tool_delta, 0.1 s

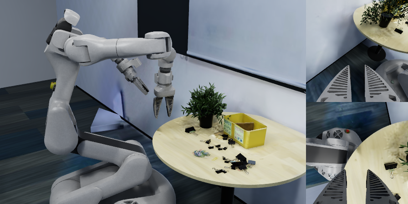R 50 697 1720, -4 100 9, 94 0 35, 60. L -43 707 2130, 64 76 -11, -17 0 -99, 40. Base. Camera 819, 0 34 94, 100 0 0

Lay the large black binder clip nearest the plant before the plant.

R500500500500500500501 L500500500500500500501 B508494508
